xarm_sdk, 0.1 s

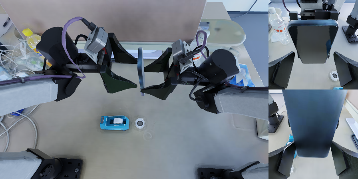R 283 -8 194, -1 100 7, 100 1 0, 77. L 284 28 233, -1 -100 3, -100 1 2, 87. Camera 56 6 545, 47 5 -88, 6 -100 -2
right.set_servo_cartesian([283.5, -8.3, 194.0, 0.3, -86.0, -89.9])
right.set_gripper_position(754)
left.set_servo_cartesian([284.3, 27.8, 232.8, 38.1, -88.2, 51.4])
left.set_gripper_position(850)

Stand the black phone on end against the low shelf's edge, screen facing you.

right.set_gripper_position(509)
left.set_servo_cartesian([287.0, 27.5, 233.8, 34.5, -88.3, 55.6])
